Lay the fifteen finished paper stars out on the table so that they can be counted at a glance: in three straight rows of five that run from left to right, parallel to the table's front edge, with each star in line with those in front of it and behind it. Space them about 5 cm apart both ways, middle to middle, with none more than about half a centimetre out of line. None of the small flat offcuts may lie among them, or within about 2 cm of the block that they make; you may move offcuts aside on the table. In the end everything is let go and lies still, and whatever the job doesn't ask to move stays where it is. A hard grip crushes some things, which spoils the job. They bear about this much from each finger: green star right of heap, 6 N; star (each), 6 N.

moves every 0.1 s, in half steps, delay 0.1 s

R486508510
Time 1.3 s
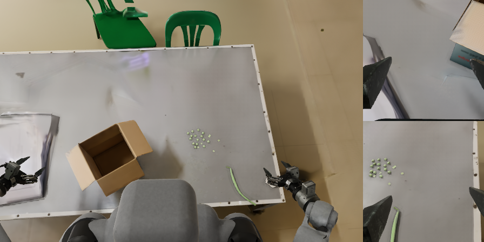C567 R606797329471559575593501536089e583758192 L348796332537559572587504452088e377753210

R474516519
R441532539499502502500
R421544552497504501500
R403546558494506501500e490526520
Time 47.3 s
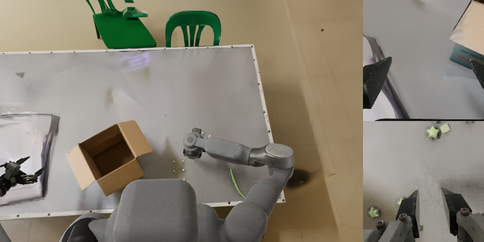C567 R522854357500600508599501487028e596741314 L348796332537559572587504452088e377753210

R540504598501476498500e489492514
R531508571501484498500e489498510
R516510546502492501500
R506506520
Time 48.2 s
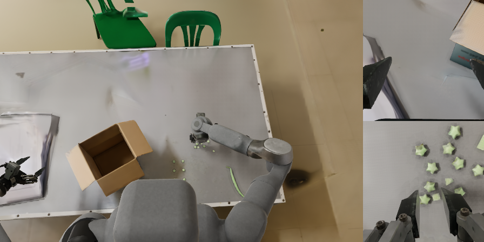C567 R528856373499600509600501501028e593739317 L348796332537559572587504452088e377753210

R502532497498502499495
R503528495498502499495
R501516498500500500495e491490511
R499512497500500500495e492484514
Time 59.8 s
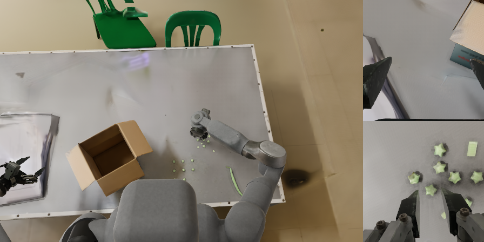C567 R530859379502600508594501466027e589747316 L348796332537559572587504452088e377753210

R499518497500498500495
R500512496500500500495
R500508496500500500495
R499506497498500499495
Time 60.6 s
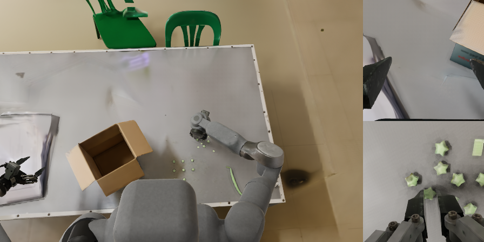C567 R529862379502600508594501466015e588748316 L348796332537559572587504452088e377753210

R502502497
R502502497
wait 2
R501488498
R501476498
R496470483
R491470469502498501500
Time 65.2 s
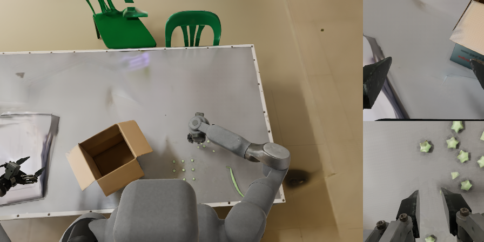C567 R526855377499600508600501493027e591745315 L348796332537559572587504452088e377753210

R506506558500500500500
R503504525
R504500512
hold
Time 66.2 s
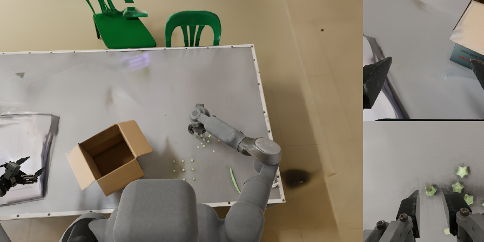C567 R526859385499600509600502493027e585746319 L348796332537559572587504452088e377753210

R501518494498500499495e492482516
R505508503502500497495
R505504503501500498495
R501504498500500500495
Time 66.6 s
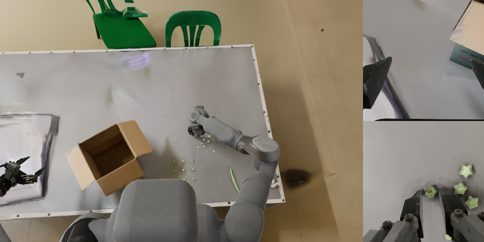C567 R526862385499600509600501493020e584744321 L348796332537559572587504452088e377753210

R501504498500500500495e497480512
R501504498500500500495e495476516
R506500501
R504500500
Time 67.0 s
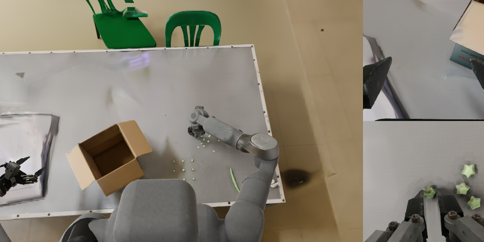C567 R526862384499600508600501494015e583742322 L348796332537559572587504452088e377753210

hold
hold
R502488501
R502474501
R505468480
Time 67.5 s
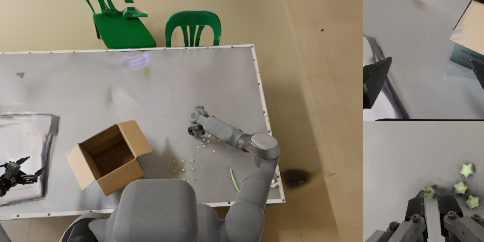C567 R527861384500600508600501493015e585740322 L348796332537559572587504452088e377753210

R508470458
R517482409e562482468
R523492375500500500500e576488450
R527506361
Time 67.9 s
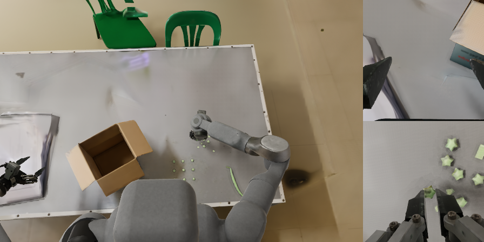C567 R530856370500600510600501492015e594738317 L348796332537559572587504452088e377753210

R521512367497500501500
R515516403
R511518436
R505512473e510514480
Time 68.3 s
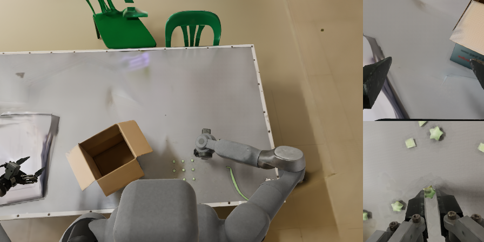C567 R533859351500600509600501492015e603738309 L348796332537559572587504452088e377753210

R503504488e506512487
hold
hold
hold
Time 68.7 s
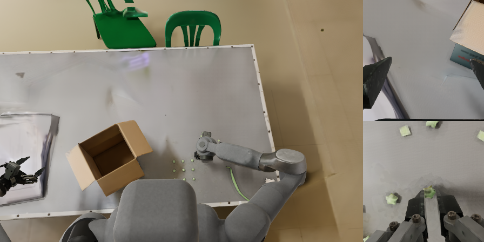C567 R534860350500600509600501492015e604739307 L348796332537559572587504452088e377753210

hold
R501508498
R500514500
R498514499
R498512499
R498508499
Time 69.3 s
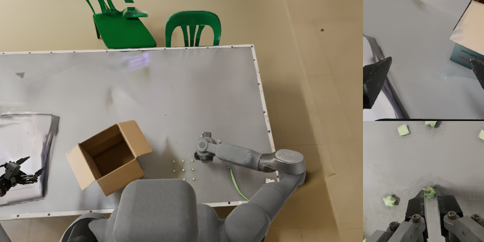C567 R534861350500600509600501492015e604740307 L348796332537559572587504452088e377753210

R498504499
hold
hold
hold
R500500500500500500514
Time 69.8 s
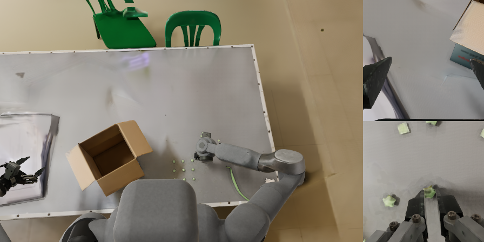C567 R534862349500600509600501492015e604740307 L348796332537559572587504452088e377753210

R500500500500500500514
R500488500500500500510
R500474500
R503464521
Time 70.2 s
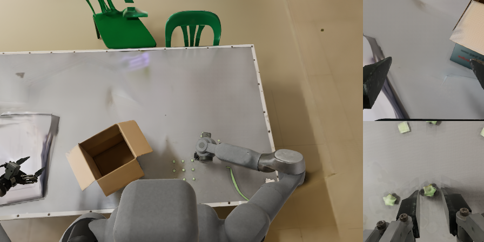C567 R534860349500600508600501492027e604739307 L348796332537559572587504452088e377753210

R507460542
R514468584
R519478613501502498500
R518488619e468504529
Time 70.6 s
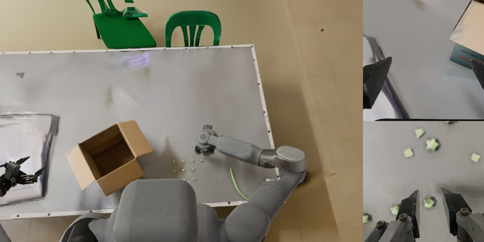C567 R536855361500600507600500493027e602737310 L348796332537559572587504452088e377753210

R515494613502504501500e463508529
R511506577
R511512551
R504508524
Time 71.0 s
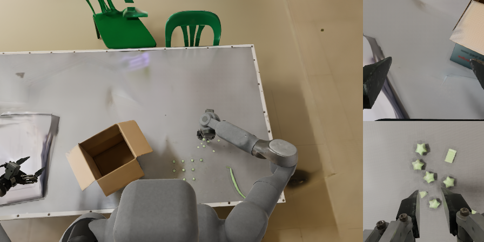C567 R538855377500600508600501491027e597738315 L348796332537559572587504452088e377753210

R502502508
hold
hold
R500510500
R500520500
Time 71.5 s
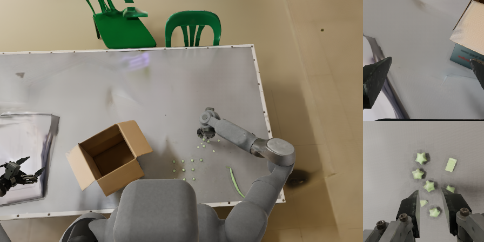C567 R538857379500600508600501491027e595739316 L348796332537559572587504452088e377753210

R499524497
R501522498
R502518497e493490512
R502516497e494484513
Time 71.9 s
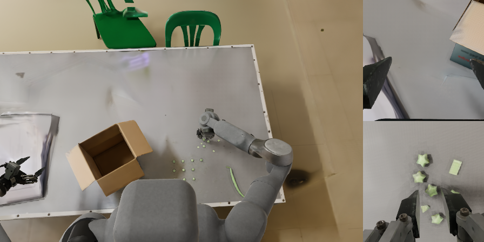C567 R537860379499600508600502491027e594740316 L348796332537559572587504452088e377753210

R506508501501500498495
R503506502501500498495
R502504501501500498495
R502504501500500500495
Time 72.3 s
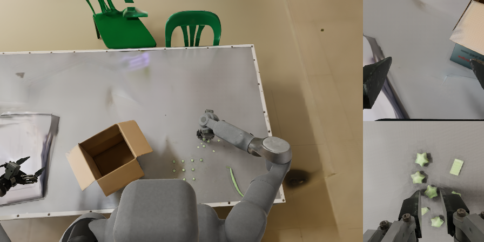C567 R538862379500600508600501491023e593738318 L348796332537559572587504452088e377753210

R503504499500500500495e496486510
R504504498500500500495e497486508
R504500498501500498495
R501500498501500498495
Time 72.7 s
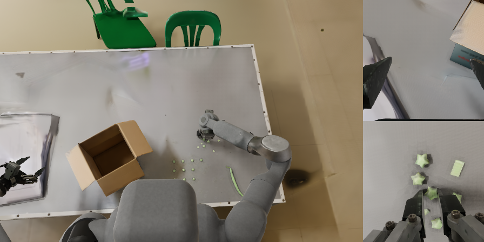C567 R538862379499600508600501491018e592737319 L348796332537559572587504452088e377753210

hold
hold
hold
hold
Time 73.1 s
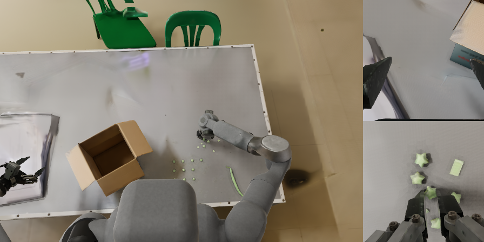C567 R538863379500600509600501491015e592737319 L348796332537559572587504452088e377753210

R500486500
R500474500
R501470484500504500500
R498474466500506500500
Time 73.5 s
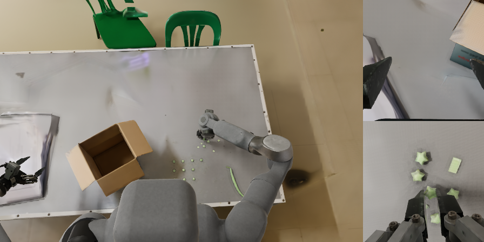C567 R538860378500600509600501490015e594736318 L348796332537559572587504452088e377753210

R493482425500512500500
R488488394500516500500
R485500373496516502500
R485506373496516502500
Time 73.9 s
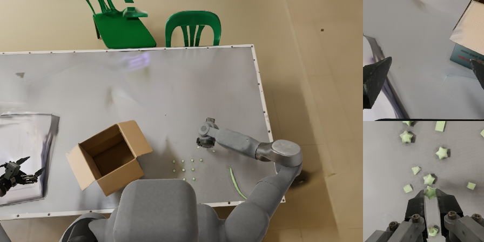C567 R537856363501600509598501480015e601735313 L348796332537559572587504452088e377753210

R489510380497516501500
R488514387497514501500e525534452
R492516418498510499500e517534461
R492516445499506502500
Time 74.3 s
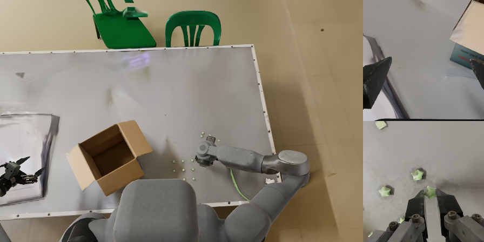C567 R535858342502600509595501469015e606738305 L348796332537559572587504452088e377753210

R497508479
R500502493
hold
hold
